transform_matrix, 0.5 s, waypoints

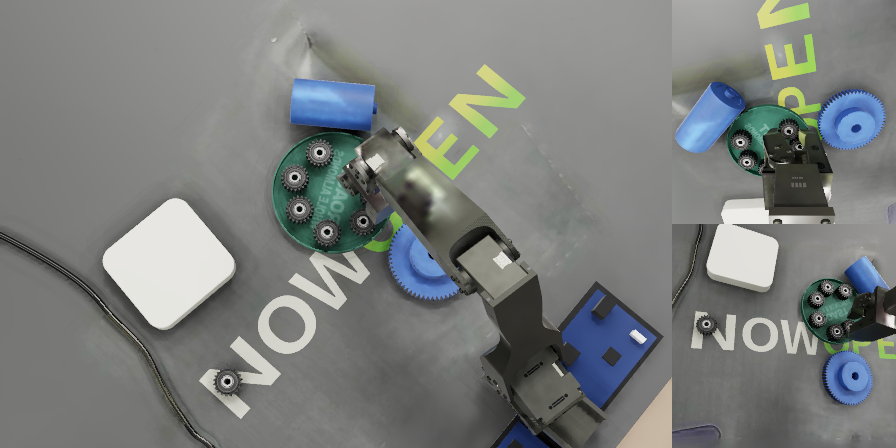R 155 -34 21, 0 0 -100, -98 22 0, 19. Camera 67 103 714, 12 -14 -98, -76 -65 0
matrix: -0.216 -0.976 0.002 0.155 -0.976 0.216 -0.003 -0.034 0.003 -0.002 -1.000 0.021; gripper: 0.019

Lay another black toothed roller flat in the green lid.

matrix: -0.228 -0.974 -0.001 0.154 -0.974 0.228 -0.003 -0.034 0.003 0.000 -1.000 0.025; gripper: 0.041
